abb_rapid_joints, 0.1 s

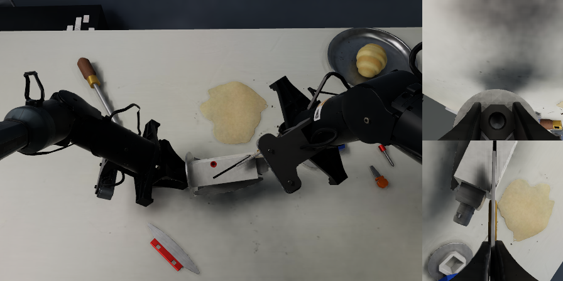R joints 37 96 -67 7 41 -102, 346 -97 150, 37 24 -90, 74 52 44, 3. L joints -2 120 -68 -60 61 -67, 325 71 57, -13 -73 -67, 98 1 -20, 26. Camera 66 22 640, 49 -1 -87, -1 -100 0
T_ROB_R: MoveAbsJ [37.0,96.2,-67.3,7.4,41.4,-102.0], vmax, fine, tool0;
T_ROB_R: g_MoveTo 2.7;
T_ROB_L: MoveAbsJ [-2.4,119.6,-67.6,-59.9,61.0,-66.5], vmax, fine, tool0;
T_ROB_L: g_MoveTo 26.0;

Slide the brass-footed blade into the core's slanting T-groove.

T_ROB_R: MoveAbsJ [37.0,96.1,-67.1,6.6,41.1,-101.9], vmax, fine, tool0;
T_ROB_R: g_MoveTo 0.0;
T_ROB_L: MoveAbsJ [-2.6,119.6,-67.2,-59.9,60.7,-66.3], vmax, fine, tool0;
T_ROB_L: g_MoveTo 0.4;
